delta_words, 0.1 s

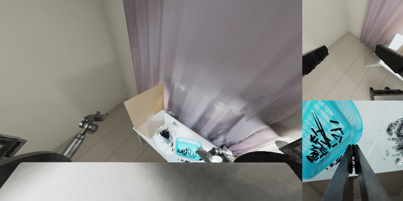R 492 1135 201, -1 100 0, 61 0 -79, 4. L -528 874 574, 0 67 74, 100 0 -1, 96. Base. Camera 1237, -1 75 66, 100 1 0

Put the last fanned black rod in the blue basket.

R right 2 up 14 away 19 close 4 L right 0 close 1
